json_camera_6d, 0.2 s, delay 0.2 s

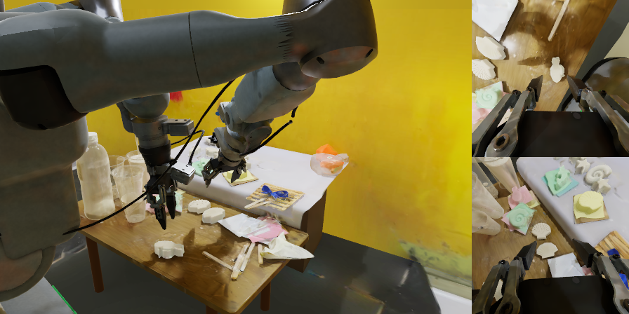R -45 72 1007, -24 56 79, 91 -16 39, 73. L -158 147 858, 10 94 34, -24 35 -91, 48. Camera 540, 1 -93 -37
{"right": {"position": [-0.045, 0.072, 1.007], "rotation": [-0.341, -0.814, 0.470, 0.908, -0.157, 0.388], "gripper": 0.073}, "left": {"position": [-0.158, 0.147, 0.858], "rotation": [0.967, -0.007, -0.254, -0.235, 0.354, -0.905], "gripper": 0.048}}

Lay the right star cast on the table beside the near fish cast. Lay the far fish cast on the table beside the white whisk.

{"right": {"position": [-0.044, 0.072, 1.007], "rotation": [-0.341, -0.813, 0.471, 0.909, -0.157, 0.386], "gripper": 0.074}, "left": {"position": [-0.155, 0.131, 0.860], "rotation": [0.967, -0.011, -0.255, -0.234, 0.356, -0.905], "gripper": 0.049}}
